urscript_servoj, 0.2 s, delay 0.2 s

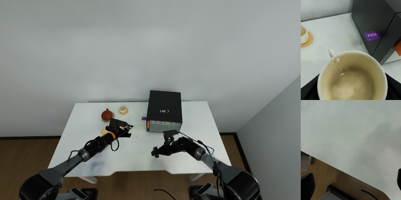R joints 37 77 -40 32 39 -15, 216 -106 137, 13 48 -87, 31 -85 -43, 100. L joints -18 82 -44 23 0 -35, 359 111 194, 73 -39 -56, -40 -91 12, 54. Camera -51 -34 945, 64 -2 -77, -3 -100 1
servoj([0.6444, 1.3413, -0.7058, 0.5630, 0.6759, -0.2568]) # right
rq_move(0) # right
servoj([-0.3214, 1.4361, -0.7633, 0.4101, -0.0050, -0.6163]) # left
rq_move(116) # left

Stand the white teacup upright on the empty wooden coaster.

servoj([0.7655, 1.4962, -1.0062, 0.2316, 0.8468, 0.1464]) # right
servoj([-0.2508, 1.3901, -0.5449, 0.0417, -0.2253, -0.2191]) # left
rq_move(123) # left
